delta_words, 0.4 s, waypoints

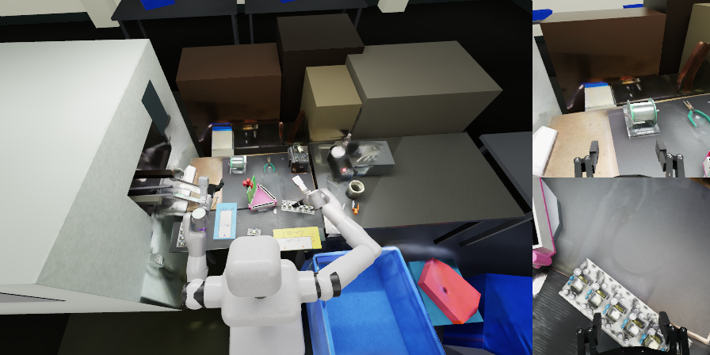R 177 1272 624, -22 90 38, 86 -1 51, 69. L -298 1080 663, 8 26 96, 100 1 -9, 70. Camera 1330, -1 85 53, 100 2 0

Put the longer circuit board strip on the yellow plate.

R right 7 up 3 near 3 ccw 16 tipleft 1 open 1
